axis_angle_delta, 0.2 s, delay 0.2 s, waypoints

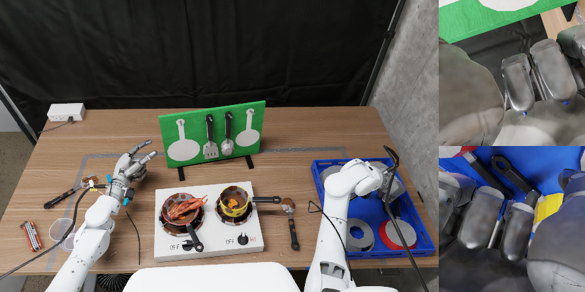R 517 -547 65, 5 1 -100, 5 100 1, 29, tips -63 -143 232, -59 -181 233, -30 -144 134, -9 -147 130, 10 -154 122. L 650 195 152, 35 -93 9, 84 27 -47, 95, tips -74 115 223, -77 229 222, -30 153 127, -9 155 124, 10 161 115. Camera -88 3 1013, 66 -3 -75, -4 -100 0

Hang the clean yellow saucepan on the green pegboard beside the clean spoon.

right position: 2.6 -5.1 -2.3; rotation: -0.90 0.18 0.39 0.4; gripper: 3.2; thumb: 0.0 -0.1 0.0; index: 0.0 0.1 0.0; middle: 0.0 0.0 0.0
